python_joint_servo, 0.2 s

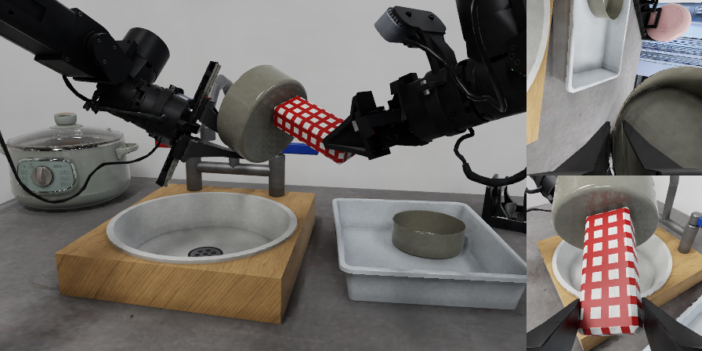R joints 29 56 42 -9 -25 -12, 264 -80 226, 51 76 -40, 83 -56 0, 46. L joints -17 90 66 -21 54 -55, 328 49 195, 13 -89 -43, 17 -40 90, 8. Camera -215 -75 311, 95 17 -26, 18 -98 0
right.servo_j([0.501, 0.984, 0.739, -0.163, -0.435, -0.213])
right.gripper.move(0.046)
left.servo_j([-0.299, 1.571, 1.144, -0.359, 0.948, -0.953])
left.gripper.move(0.008)

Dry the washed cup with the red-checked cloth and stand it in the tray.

right.servo_j([0.591, 0.977, 0.830, -0.268, -0.328, -0.171])
right.gripper.move(0.000)
left.servo_j([-0.300, 1.571, 1.143, -0.360, 0.949, -0.951])
left.gripper.move(0.000)
